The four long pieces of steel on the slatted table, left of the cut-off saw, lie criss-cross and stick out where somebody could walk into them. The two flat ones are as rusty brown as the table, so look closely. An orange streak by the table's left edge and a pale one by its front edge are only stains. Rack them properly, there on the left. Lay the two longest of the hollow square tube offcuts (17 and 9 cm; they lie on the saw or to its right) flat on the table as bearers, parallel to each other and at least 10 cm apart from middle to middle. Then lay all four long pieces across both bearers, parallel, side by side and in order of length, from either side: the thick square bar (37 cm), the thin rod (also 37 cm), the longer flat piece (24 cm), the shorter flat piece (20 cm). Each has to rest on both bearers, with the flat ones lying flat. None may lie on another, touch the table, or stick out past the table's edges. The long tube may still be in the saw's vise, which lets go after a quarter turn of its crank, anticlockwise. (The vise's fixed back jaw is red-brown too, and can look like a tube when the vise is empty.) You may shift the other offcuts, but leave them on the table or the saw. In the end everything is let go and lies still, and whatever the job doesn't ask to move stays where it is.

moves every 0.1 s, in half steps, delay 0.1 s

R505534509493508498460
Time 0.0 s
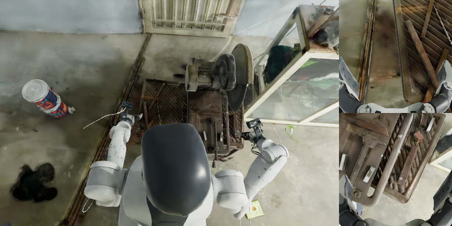C568 R616780345473558576594500534126e587771241 L446806379514560579598502481126e431766251

R509566520487516498460
R503578527485518501460e485506507
R503576528485518501460e501500497
R503584522483516499464
R501582523483518499479
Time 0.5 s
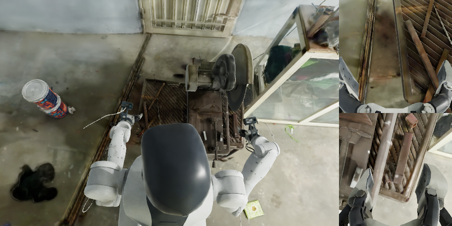C568 R620799350487569571598500518055e584773244 L446806379514560579598502481126e431766251

R501580527485518499493e492506520
R501578529487518500500e497504522
R504582524485518499500
R502580525483518499500
R496548518490508501500
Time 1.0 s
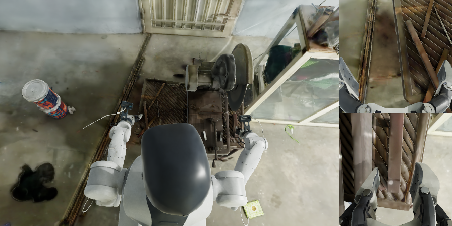C568 R623820356502579561600499499048e582775249 L446806379514560579598502481126e431766251

R493514511
hold
hold
hold
R497514511
R498526520
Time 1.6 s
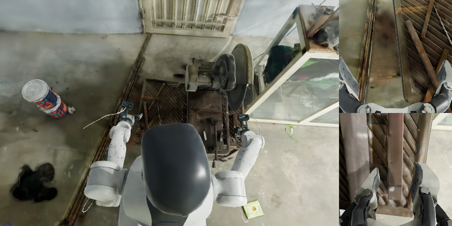C568 R622822358501580560600500499048e581775252 L446806379514560579598502481126e431766251

R498530520
R499524515
R499516511
R500514506
R501514504
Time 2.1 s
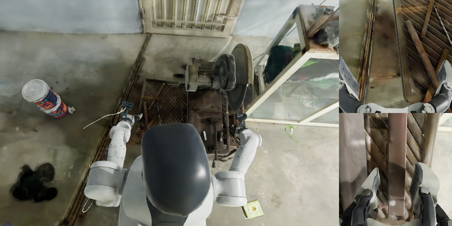C568 R621827361501580560600500499048e581775255 L446806379514560579598502481126e431766251

R503514501
R503512503
R503512503
R501512502
R501508502
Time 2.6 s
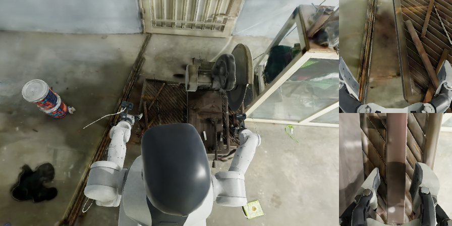C568 R621831362501580560600500499048e582775256 L446806379514560579598502481126e431766251

R501504502
hold
hold
hold
R502500499500500500460
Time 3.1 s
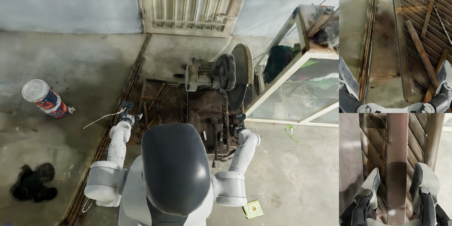C568 R621831363501580560600500499048e582775257 L446806379514560579598502481126e431766251

R502500499500500500460
R502500499500500500465
R500500500500500500470
R500500500500500500470
R500500500500500500470
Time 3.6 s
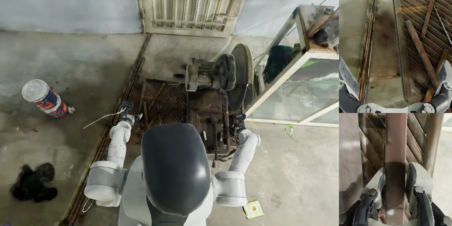C568 R621831362501580560600500499031e582775256 L446806379514560579598502481126e431766251

R502468493
R503436489
R498412482502494499490
R490408470502486499490
R475410458499476496490
R461414452499470496490
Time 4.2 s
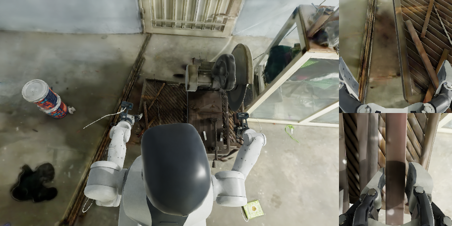C568 R618815357495581559600501507031e583774252 L446806379514560579598502481126e431766251

R429438463501462497490
R409462473501456496490e550472447
R391486484499456498490e558470453
R388500487497458497490
R383502491498458501490
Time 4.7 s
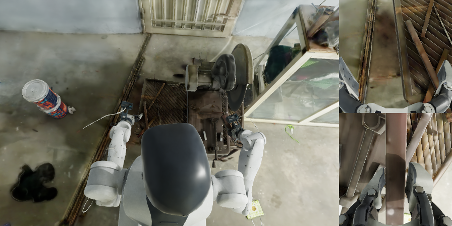C568 R597804350476581554591500541031e592770243 L446806379514560579598502481126e431766251

R382498495500458500490e540480499
R386498498502460499490e549476509
R383502497500458500490
R382502506500464500490
R384500513500468500490e518496553
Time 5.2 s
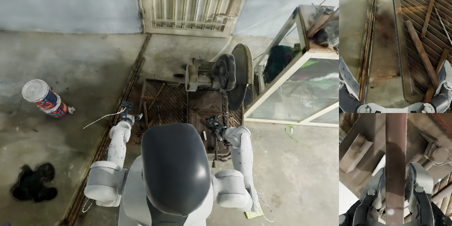C568 R568804349459581541571500570031e598767246 L446806379514560579598502481126e431766251

R382500518501470502490e516496562
R386504519502470499490
R385504522502470499490
R381502523501470502490e479506581
R384504526501470502490e478500585
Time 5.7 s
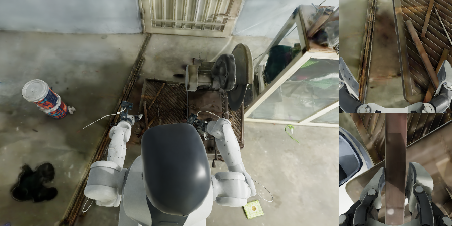C568 R537806354449581528548500588031e596769264 L446806379514560579598502481126e431766251

R388510525500470500490
R391526526500474500490
R396540528501480502490e451502567
R415560524501486502490e459498554
R434574522500488500490
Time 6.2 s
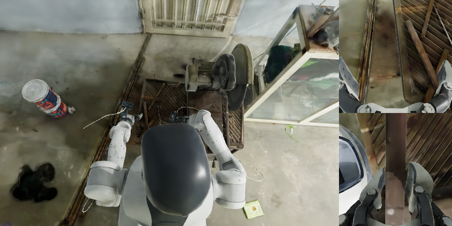C568 R514813360444581519531499595031e587770279 L446806379514560579598502481126e431766251

R458578514498494501490
R474576511
R489556504
R491534499e506492517
R494510500e511490515
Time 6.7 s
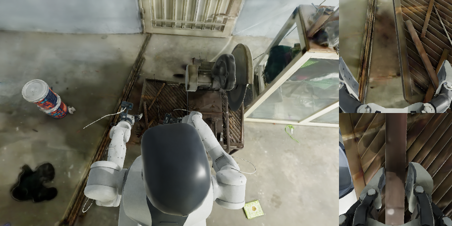C568 R506831363443581516528500596031e580770285 L446806379514560579598502481126e431766251

hold
hold
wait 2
R500502500499500498514
R500502500499500498514
R500500500500500500511
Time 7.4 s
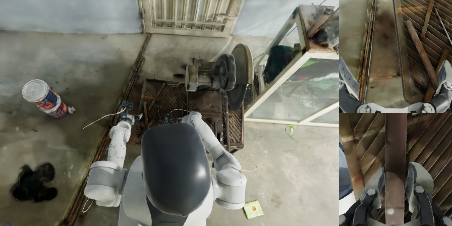C568 R506831363444581516527500596036e582769286 L446806379514560579598502481126e431766251

hold
hold
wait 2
R507474496
R516446491
R528436489503508501500
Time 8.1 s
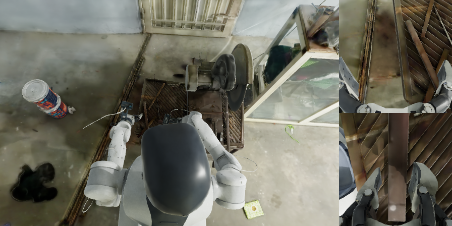C568 R507828362444581515527500596043e583769284 L446806379514560579598502481126e431766251

R537438484503518501500
R547446470501534502500
R556448460501548504500
R559456451501552504500
R561460450503552503500
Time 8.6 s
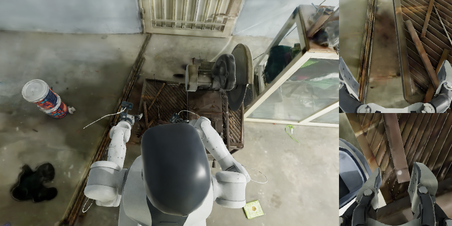C568 R520813355451580535558500581043e593769268 L446806379514560579598502481126e431766251

R559470451503550503500
R559480449503550503500
R557490449503552503500
R558496451503552503500
R557504449506552504500
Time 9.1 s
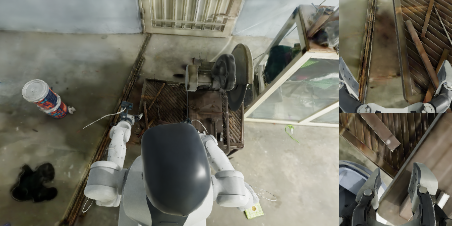C568 R534807345470577556587498549043e597767246 L446806379514560579598502481126e431766251

R557508449506552504500
R556512447503552503500
R557512449503552503500
R531508466501530504500
R508506485499508503500
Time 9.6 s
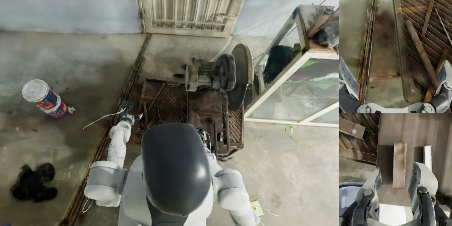C568 R548809335497573568600499506043e593763225 L446806379514560579598502481126e431766251

hold
hold
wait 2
R503518508
R503532514500498500500
R503534516
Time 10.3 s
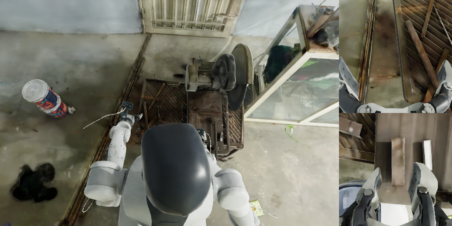C568 R549811335497573568600500504043e592762224 L446806379514560579598502481126e431766251

R504528513
R503520509
R502516506
R500514506
R499514504
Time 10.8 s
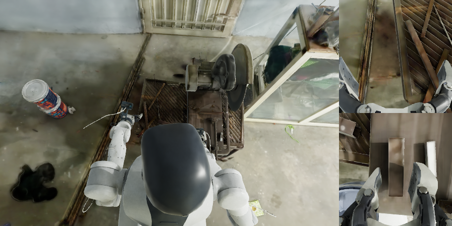C568 R550817337497573568600500505043e591764225 L446806379514560579598502481126e431766251

R499512504
R499512503
R499512503
R499510503
R497506503
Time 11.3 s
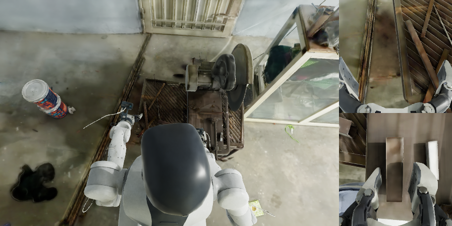C568 R550820338497573568600500504043e590764226 L446806379514560579598502481126e431766251

R496502501
hold
hold
hold
R498500501500498500460
R498500501500498500460
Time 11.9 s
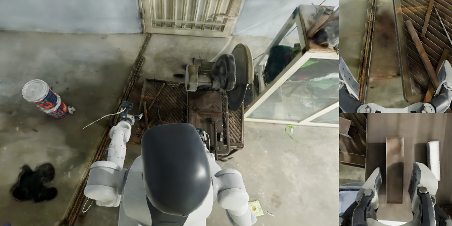C568 R550820338497573568600500505036e590765226 L446806379514560579598502481126e431766251

R500500500500500500470
R502500499500500500475
R502500499500500500475
R502500499500500500475
R498468501
R495436504
R475436525501482497490
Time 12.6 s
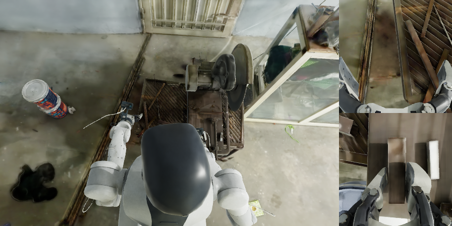C568 R549815338497574567600500505025e591765229 L446806379514560579598502481126e431766251

R460454543501464496490
R449474557499454492490
R444486565501450489490
R441492568499448492490
R443492570499448492490
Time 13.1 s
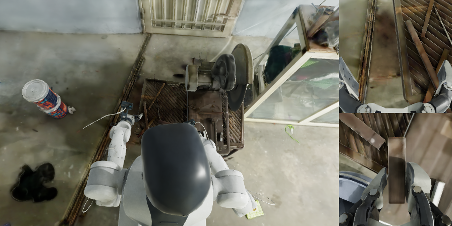C568 R535810350474576559589495545025e594769247 L446806379514560579598502481126e431766251

R446494573501448489490
R446498571499448490490
R446504577501450491490
R448510583504452492490
R450522590504454494490
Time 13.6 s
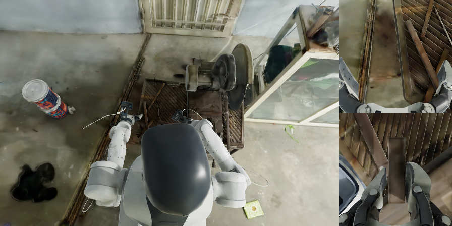C568 R522811365457579544561489579025e591769272 L446806379514560579598502481126e431766251

R452532596506458494490
R461540599506460494490e445468607
R465542596504460494490
R480540587501480496490
R488536578
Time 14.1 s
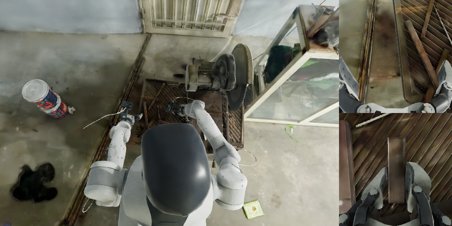C568 R512821388447579530527483595025e579762298 L446806379514560579598502481126e431766251

R492534572
R494534571e429428578
R501530542
R509528516
R503518501
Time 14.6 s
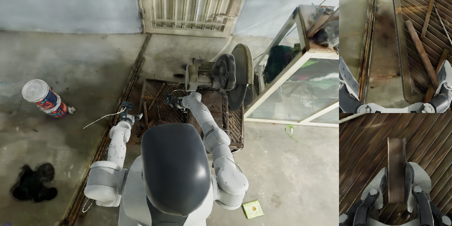C568 R510829403447580529526483595025e565749314 L446806379514560579598502481126e431766251

R497504499
hold
hold
hold
hold
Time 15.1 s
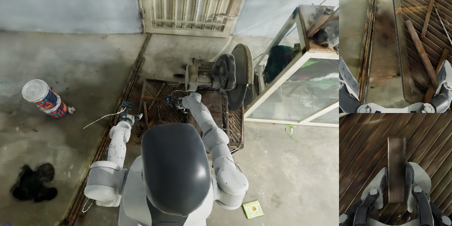C568 R510830403448580529526483595025e563748315 L446806379514560579598502481126e431766251

R498500501500500500521 L500500500500500500460
R498500501500500500521 L500500500500500500460
R498500501501500502518 L500500500500500500460
L500500500500500500460
L500500500500500500460
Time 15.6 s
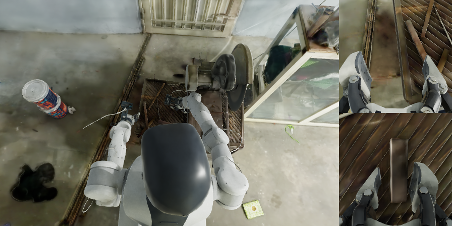C568 R510830403447580529526483595045e563748315 L446806379514560579598502481077e431766251

L500500500500500500471
L500500500500500500487
hold
hold
hold
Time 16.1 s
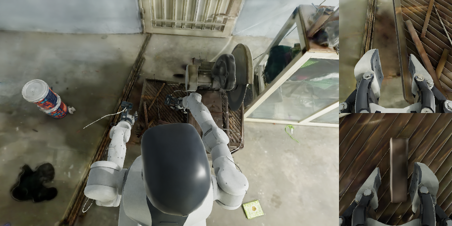C568 R510831403447580529526483595045e565750314 L446806379514560579598502481042e431766251

hold
R504472499
R506444498
R517434475499504503500
R528440451495506504500
R540452423493506504500
R543458414491506505500e593530431
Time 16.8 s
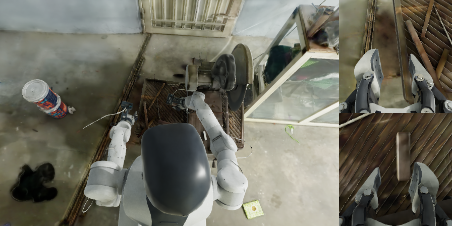C568 R514818395448581528530486595045e577756306 L446806379514560579598502481042e431766251

R547464408491508505500e593516431
R551468405492506501500
R548468404491506503500
R552464409491508505500
R566470419492512503500
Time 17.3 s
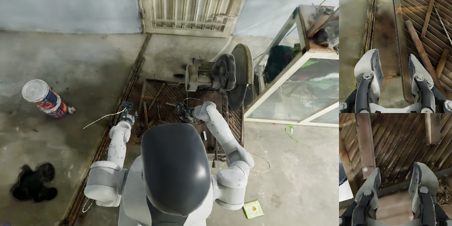C568 R526809372446581524537497593045e598760288 L446806379514560579598502481042e431766251

R576474424496514501500
R588478435498518501500
R594480441499520498500
R597482444499518498500
R597484442499518498500e564432413
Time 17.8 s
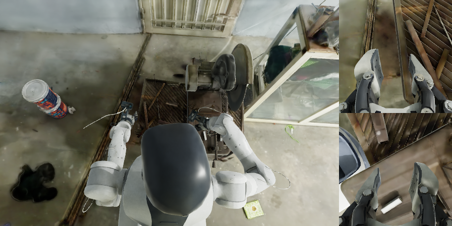C568 R546803355449581530551500586045e616751269 L446806379514560579598502481042e431766251

R600486446501520497500e561414418
R595486443499520498500
R559494463499510496500
R520502483
R501500496
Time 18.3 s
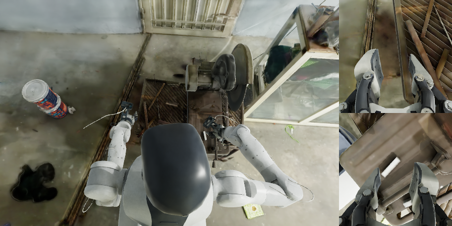C568 R566800345454581537562500578045e630731253 L446806379514560579598502481042e431766251

R503496501
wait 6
L503500501e499500503
L510502505496496499500e496502512
L522504509489494499500e490502527
L537502511487492498500e484502539
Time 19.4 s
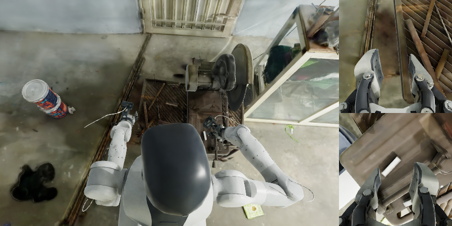C568 R566799345454581537562499579045e630731253 L447807380512562578599502484042e430766253

L545504508483490499500e480502547
L552512499477490499500e476500554
L556514490475490500500e475496559
L555516475473488501500e474494561
L551520464470488499500e473490559
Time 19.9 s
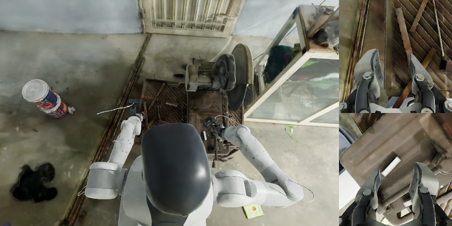C568 R566799345454581537562499579045e630731253 L459811377503579562600498498042e424766266

L544522456468488500500e475488559
L534522451471488501500e478486554
L528518451473490503500e480486547
L520516453478490503500e482486540
L514512466484492503500e487488532
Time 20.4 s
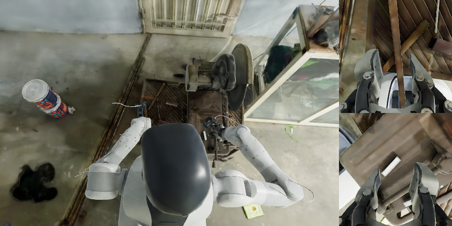C568 R566799345454581537562499579045e630731253 L466816365497591541600499510042e419763277

L508508480490496501500e492492520
L503502495e496496508
hold
hold
hold
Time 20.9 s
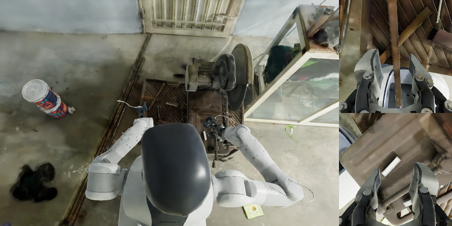C568 R566799345454581537562499579045e630731253 L468818362496594535599500512042e418762281

hold
L499524503496500499500
L498542507494500500500
L498540507494500500500
L500530506496500499500
L500526506496500499500e525510494
L499524504e525510494
